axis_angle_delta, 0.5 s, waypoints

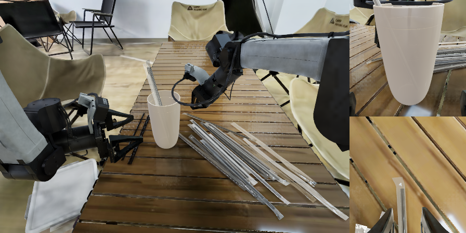R 541 15 52, 32 49 -81, 85 -53 2, 28. L 358 176 85, 50 -86 -9, -86 -51 2, 98. Camera 10 16 387, 80 11 -59, 12 -99 -2

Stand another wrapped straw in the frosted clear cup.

right position: 0.0 0.3 -0.2; rotation: -0.64 -0.18 0.74 1.3; gripper: 2.8
left position: 0.0 0.0 0.0; rotation: -0.04 1.00 -0.01 0.1; gripper: 9.8
